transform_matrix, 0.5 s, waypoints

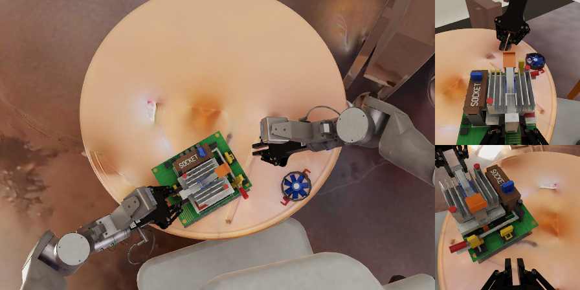R 343 -132 113, 20 68 -71, 96 -28 0, 8. L 293 56 135, 19 -86 -48, -98 -22 1, 19. Camera 113 32 1304, 22 -7 -97, -30 -95 0
right matrix: 0.196 0.961 0.197 0.343 0.678 -0.278 0.681 -0.132 0.709 0.000 -0.706 0.113; gripper: 0.008
left matrix: 0.108 -0.976 0.188 0.293 -0.465 -0.217 -0.858 0.056 0.879 0.005 -0.477 0.135; gripper: 0.019

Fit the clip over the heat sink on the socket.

right matrix: 0.196 0.961 0.197 0.344 0.679 -0.278 0.679 -0.132 0.707 0.001 -0.707 0.113
left matrix: 0.119 -0.974 0.192 0.292 -0.465 -0.225 -0.856 0.055 0.877 0.013 -0.480 0.129; gripper: 0.004
